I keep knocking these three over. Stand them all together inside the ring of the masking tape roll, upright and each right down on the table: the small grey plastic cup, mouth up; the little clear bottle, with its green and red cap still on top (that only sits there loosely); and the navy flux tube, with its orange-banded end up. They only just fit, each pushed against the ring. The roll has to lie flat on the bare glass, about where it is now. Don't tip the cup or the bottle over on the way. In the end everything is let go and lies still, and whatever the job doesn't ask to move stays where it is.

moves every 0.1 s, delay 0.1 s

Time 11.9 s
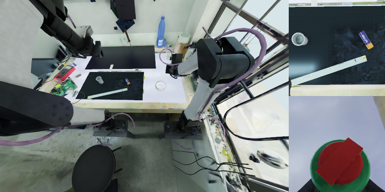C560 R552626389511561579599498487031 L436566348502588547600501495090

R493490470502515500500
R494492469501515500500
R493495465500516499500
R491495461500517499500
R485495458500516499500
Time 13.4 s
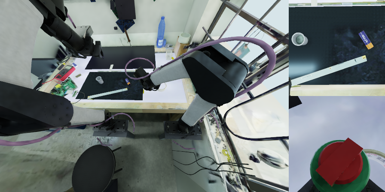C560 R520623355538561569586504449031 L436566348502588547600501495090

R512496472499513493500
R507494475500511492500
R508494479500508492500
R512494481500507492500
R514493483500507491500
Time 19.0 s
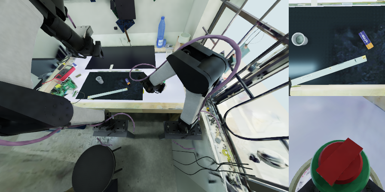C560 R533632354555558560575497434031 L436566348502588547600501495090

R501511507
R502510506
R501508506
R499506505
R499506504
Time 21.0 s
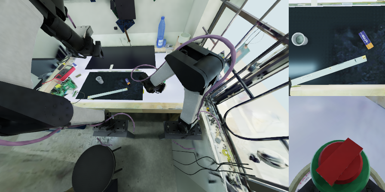C560 R534634356555557561575498434031 L436566348502588547600501495090

R499506500
R499506500
R500506500
R499505499
R499506499
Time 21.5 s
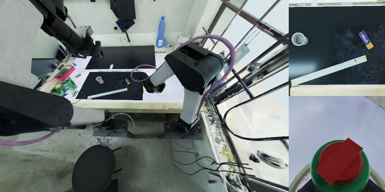C560 R534634356555556561575498434031 L436566348502588547600501495090

R499506499
R499506499
R499506499
R499506499
R499506499
R499506499
R499506499
R499506499
R499506499498500502514
R499506499498500502514
R499506498497500502508
R499507497496499502500
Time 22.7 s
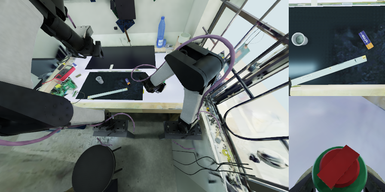C560 R534634357555555562575500433043 L436566348502588547600501495090

R499507496496499502500
R499507496496499502500
R497502493496499502500 L496507503500498500500
R494496490496499502500 L491514505499496500500
R490493486496499502500 L484525509499493500495
R488489484496500502500 L478531513499490500495
R486488485497500502500 L477529515501490501500
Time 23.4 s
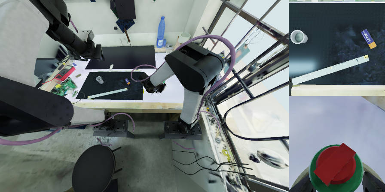C560 R534633355556556561575498433043 L434572348501590544600500498086

R486481487499500503500 L477528518501489501500
R486476488500500504500 L475529520502489501500
R486470489501501504500 L473533520501488501500
R488473494502501505500 L480523515502491501500
R484476495502497504500 L480523516502491501495
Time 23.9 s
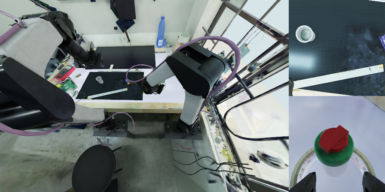C560 R529629350555557560575496435043 L425587353495591541599500511085

R480478495502493503500 L478524517502490501495
R472476495502490503500 L473533518501488500495
R477479497502492503500 L480526513500490500500
R476483501502489502500 L480525514501490501495
R473486504502486502500 L478524516502490501495
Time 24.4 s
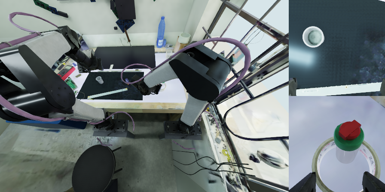C560 R523626348550557565581496441043 L419596357492591540598500520078

R470488505502484503500 L476528515501489501500
R464490505503480503500 L474534515500488500500
R459491506503476503500 L475533515500488500500
R453491507503473503500 L476530515501489501500
R448489508504471504500 L478527513501490501500
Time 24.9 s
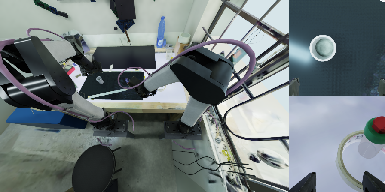C560 R514626348537557574591493460043 L412608362488592537595500532074

R445488510504471505500 L484516509501493501500
R444487510504470506500 L489508505501495501500
R443486510504470507500 L494503502501497501500
R442487508505469506500 L495502501
R441487507505469506500 L496502500
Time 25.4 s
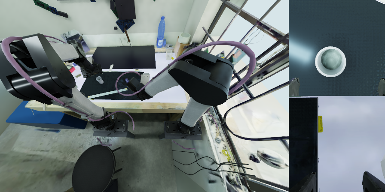C560 R499627350511556582599493492043 L408613364485591538593500537074

R442489506504469506500 L497503499
R455491504503476505500 L497503498
R458491503503478505500 L497503498
R461490502503480505500 L497503498
R464491502503481506500 L497503498
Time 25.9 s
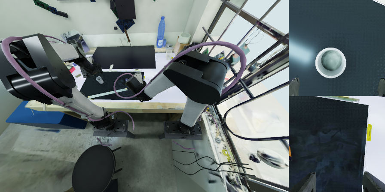C560 R485627352486555582598494521043 L408613365485591538593500537074

R466489502503483506500 L497503498
R468487502503485507500 L497503498
R472487503503487506500 L498503499
R474486504503488507500 L498502499
R477485505503491507500
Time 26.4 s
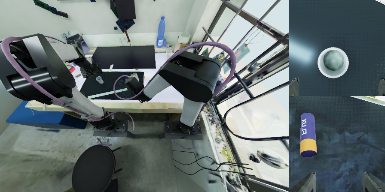C560 R478629351473556578593494537043 L407613364484591537592501538074

R477484505503492507500
R476484505503492507500
R475483505503491507500 L501502500
R477482506503492508500
R480481506504494508500
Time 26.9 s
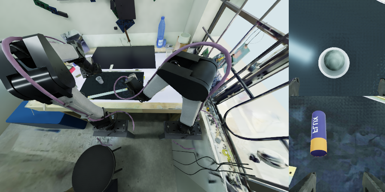C560 R475630351467557576590494543043 L407613364484591537592501538074

R482481506504496508500
R483482505504497507500
R484482505503497507500
R484482505503497507500
R484481505503497507500
R484482505503497507500
R484482505503497507500
R484482505503498507500
R485482505503498507500
R485482505503498507500
R485482504503498507500
R485482504503498507500
R485483504503498507500
R485482505503498507500
R485482505503498507500
R485483504503498507500
R485483504503498507500
R485483504503498507500
R485483505503498507500
R485482505503498507500
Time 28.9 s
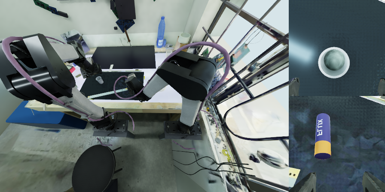C560 R474630351465556575589494545043 L407614364484592537592501539074

R487484504503498507500
R489487502502498506500
R489488502502498505500
R490488502502498505500
R490488502502498505500
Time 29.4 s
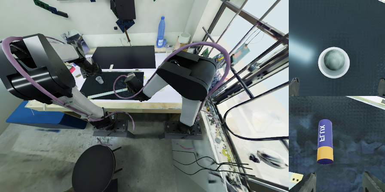C560 R473628352464554576589495545043 L407614364484592537592501539074

R490488502502498505500
R490488502502498505500
R490488502502498505500
R491489502501498504500
R493491502501499504500
R496493501
R498495500
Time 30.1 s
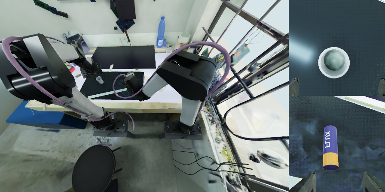C560 R471627352461553576588498547043 L407614364484592537592501539074

R498496500
R498496500
R499496500
R494503505501499501500 L497508502500500500495
R489509511501498501500 L495517504500500500495
R485515515500497501500 L495523505500500500495
R487517515 L494522506501500500495
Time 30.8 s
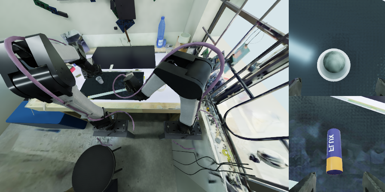C560 R468628354460552575588499548043 L407617365484592536592501539069

R489513513500497500500 L493515507
R492506508 L493506507503500501500
R494505507 L494504507
R495505507 L496505506
R496508507 L496507504
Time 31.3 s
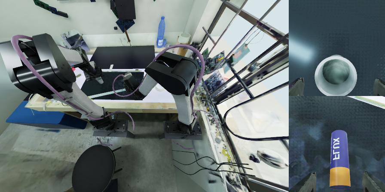C560 R465633358458552574587499550043 L405623366484592536592501539065

R497509507 L497508503
R498506505 L497505502
R498505505 L497505503
R498505506 L497506503
R498506506 L498506503
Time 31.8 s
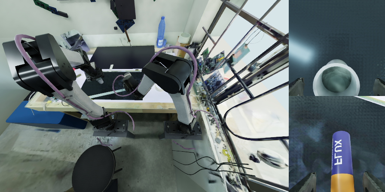C560 R463635359457552574586499550043 L405626367484592537592501539065

R500506505 L498504502
R501504503 L498502501
R501502502
R501501502
R501501502
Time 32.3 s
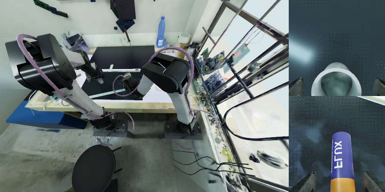C560 R463636360457552574586499551043 L405627367484591537592501539065

R501502501
R501502501
hold
R500502501
R501502501
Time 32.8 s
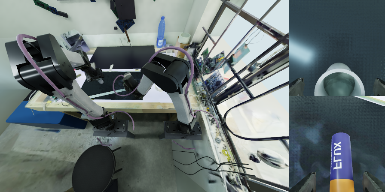C560 R463636361457552574586499550043 L404627367483591537592501539065

R501502501
R501502500
R501502501
R501502501
R501502500
R501502501
R501502501
R501502501
R501502500
R501502500
R501502500
R501502501
R501502500
R501502500
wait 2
R500501500500499500495 L500500500500500500495
R500501500500499500495 L500500500500500500495
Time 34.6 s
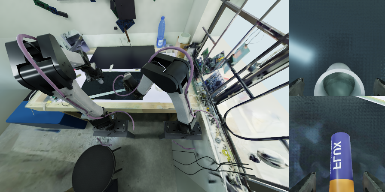C560 R463636361457552574586499551043 L404627367483591537592501539064

R501501500500500500495 L500499500500500500495
R501501500500500500495 L500500500500500500495
R501501500500500500495 L500500500500500500495
R501502500500500500495 L500500500500500500495
R501502500500500500495 L500500500500500500495
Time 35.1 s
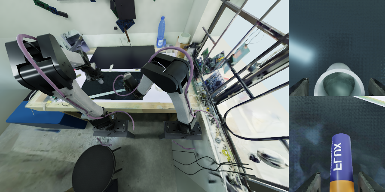C560 R463636361457552574586499551034 L404627367483591537592501539054

R501502500500500500495 L500500500500500500495
R501502499500500500495 L500500500500500500495
R501501499500500500495 L500499500500500500495
R502501499500500499495 L500500500500500500495
R502502499499500499495 L500500500500500500495
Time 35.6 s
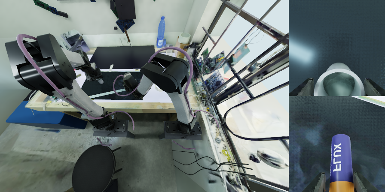C560 R462636361457551574586499551025 L404627367483591537592501539045

R502502499499500499495 L500499500500500500495
R502502499499500499495 L500500500500500500495
R502502499499500499495 L500500500500500500495
R502502499499500499495 L500500500500500500495
R500490501502500501508 L499489502502500501508
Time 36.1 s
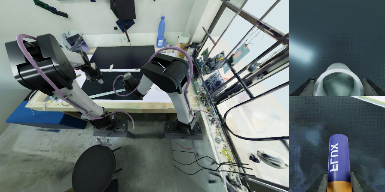C560 R462636361457551574586499551021 L404627367483591537592501539043

R498479502504500502500 L498478504505500502500
R500469503504499502500 L506466505506502503500
R501459504503497502500 L514454506508504503500
R504459503501496501500 L527453506507507503500
R507466501498494499500 L537458505505509502500
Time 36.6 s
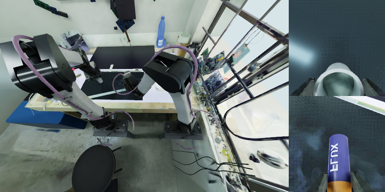C560 R463629362455550574585499552021 L406620367483590540593501537043

R509479498495493497500 L544466503502511501500
R509487495492492495500 L544470499501510500500
R509487494492491495500 L543469498501509500500
R507483494493491495500 L542467498501509501500
R506480495493491496500 L543467499501509501500
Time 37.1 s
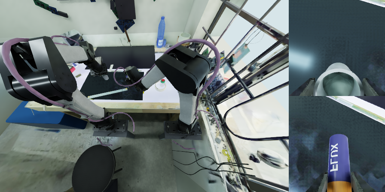C560 R468627362454558567582498558021 L423615367490591541597500523043

R506479495493491496500 L542467498501509501500
R506481495494491496500 L537470497502507501500
R508482493493490494500 L536470496502507501500
R510481493492489493500 L536469496501507501500
R512480492491488492500 L534469498502506501500
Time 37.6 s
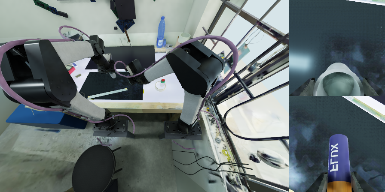C560 R472623362453568556576498565021 L440609366497592540600499508043

R514479492490488492500 L530471498502505501500
R515482490490487491500 L517477498502502502500
R516484488489487490500 L507481498503500502500
R517486486489486489500 L500482500503499502500
R518487485489486488500 L499483501504498502500
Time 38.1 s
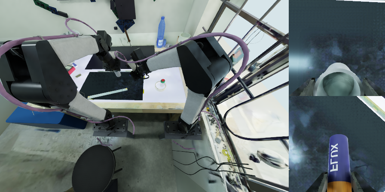C560 R478618363456580541567498575021 L449605365500593538600499501043

R519490484488485487500 L500483502504499501500
R521494483487485486500 L500482503505499501500
R523500483486484484500 L500482503505499501500
R526508482485484482500 L500482503505499501500
R528511480484483480500 L500482503505499501500
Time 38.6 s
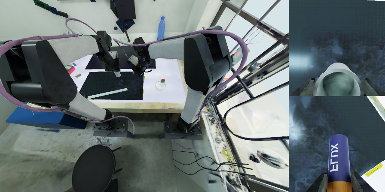C560 R485613363464589527554496584021 L449605365500593537600500501043

R529510479484483480500 L500482503505499501500
R530506479485482479500 L500482503505499501500
R533505480486482478500 L500484503504499501500
R535505480487482476500 L501489502503500501500
R537505480488483475500 L501496500
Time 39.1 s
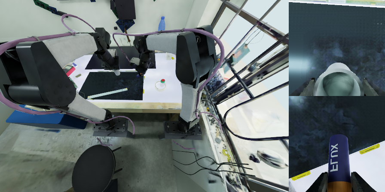C560 R492614362479597511538497593021 L449601366499591541600500502043

R538504481489483474500
R538503482489483474500
R538501483490483474500
R538501483491483473500
R539500483492483473500
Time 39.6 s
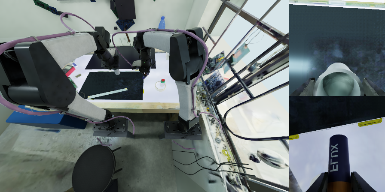C560 R502615361503600503518496598021 L449601366499591541600500502043

R538499484493483473500
R536498486494484474500
R532497487494485475500
R527497487495487479500
R524498487495489481500
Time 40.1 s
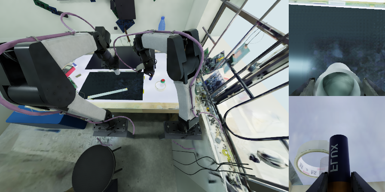C560 R512616360528596504501495600021 L449601366499591542600501502043

R522498487495490483500
R522499485494491483500
R520499485494492485500
R519498485495493485500
R519498485495493485500
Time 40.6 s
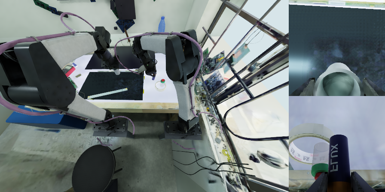C560 R517616360539592508492495600021 L449601366499591542600501502043

R517497485495493487500
R514496486495495489500
R512495487496496491500
R510494488496497493500
R509495487496497493500
